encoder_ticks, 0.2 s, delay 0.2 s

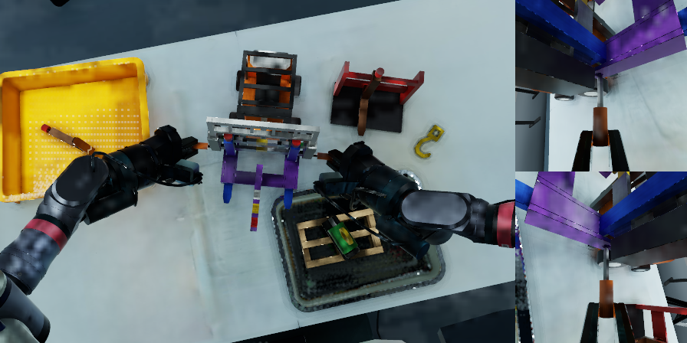R joints -39 -69 69 -110 41 28 -44, 354 -179 89, 69 44 -58, 70 -21 68, 13. L joints -58 55 -62 -69 -36 -30 63, 441 119 88, 32 -76 -56, -70 20 -68, 14. Camera 172 24 992, 20 -4 -98, -19 -98 0
1605,1267,2836,793,2514,2362,1552,13,1394,2676,1345,1263,1643,1701,2760,14

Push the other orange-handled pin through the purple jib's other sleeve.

1596,1273,2841,794,2504,2366,1544,0,1391,2673,1343,1260,1642,1705,2758,0
